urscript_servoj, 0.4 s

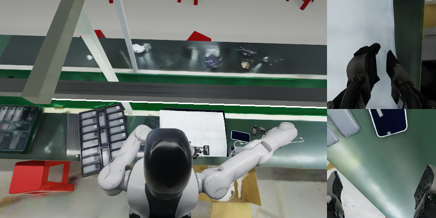R joints 21 -33 -110 -25 -55 -50 -63, 305 -733 164, 4 8 -100, 91 -42 0, 105. L joints 12 -109 25 -80 14 14 -36, 180 -273 72, 0 -53 -85, -100 1 -1, 8. Camera 54 9 1323, 37 0 -93, 3 -100 1
servoj([0.3598, -0.5742, -1.9133, -0.4308, -0.9577, -0.8766, -1.1011]) # right
rq_move(32) # right
servoj([0.2099, -1.8946, 0.4309, -1.3883, 0.2466, 0.2372, -0.6252]) # left
rq_move(237) # left

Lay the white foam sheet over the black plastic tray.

servoj([0.2121, -1.8918, 0.4266, -1.3829, 0.2445, 0.2274, -0.6259]) # left
rq_move(170) # left
